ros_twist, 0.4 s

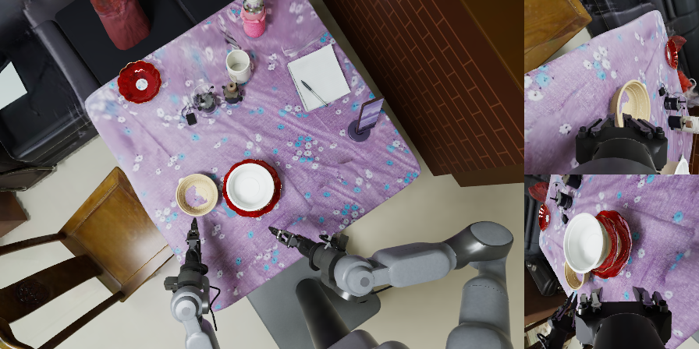R 399 -47 137, 57 34 -75, -61 -44 -66, 59. L 571 171 67, 69 -31 -65, 52 -41 75, 16. Camera 502 -59 1148, 7 -5 -100, -55 -84 0

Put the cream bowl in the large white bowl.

right_twist: {linear: {x: 0.000, y: 0.000, z: 0.000}, angular: {x: 0.00, y: 0.00, z: 0.00}}
right_gripper: {position: 0.060}
left_twist: {linear: {x: 0.030, y: -0.013, z: -0.031}, angular: {x: 0.00, y: 0.00, z: 0.00}}
left_gripper: {position: 0.015}
